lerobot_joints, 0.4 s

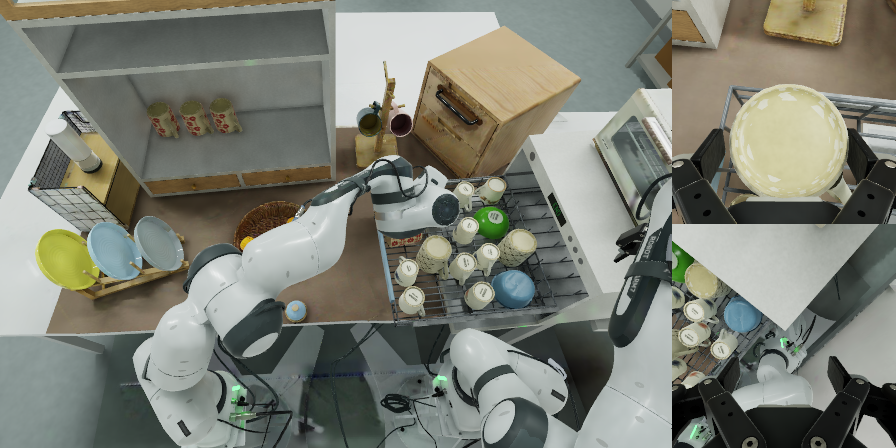R joints -34 -46 -10 -115 -9 69 4, 137 -585 431, -1 0 -100, -73 -68 1, 88. L joints -56 27 -6 -83 46 119 -89, 511 -193 185, 63 12 -76, 18 -98 -1, 88. Camera -89 18 1090, 49 -2 -87, -5 -100 0
{"right_j1.pos": -33.8, "right_j2.pos": -46.4, "right_j3.pos": -10.5, "right_j4.pos": -115.3, "right_j5.pos": -8.8, "right_j6.pos": 68.7, "right_j7.pos": 3.8, "right_grip.pos": 100, "left_j1.pos": -55.9, "left_j2.pos": 26.9, "left_j3.pos": -5.7, "left_j4.pos": -83.4, "left_j5.pos": 45.9, "left_j6.pos": 119.1, "left_j7.pos": -89.3, "left_grip.pos": 100}

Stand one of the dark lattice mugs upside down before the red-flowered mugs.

{"right_j1.pos": -33.8, "right_j2.pos": -46.4, "right_j3.pos": -10.5, "right_j4.pos": -115.3, "right_j5.pos": -8.8, "right_j6.pos": 68.7, "right_j7.pos": 3.8, "right_grip.pos": 100, "left_j1.pos": -56.1, "left_j2.pos": 27.3, "left_j3.pos": -5.0, "left_j4.pos": -83.7, "left_j5.pos": 46.1, "left_j6.pos": 121.1, "left_j7.pos": -89.5, "left_grip.pos": 100}
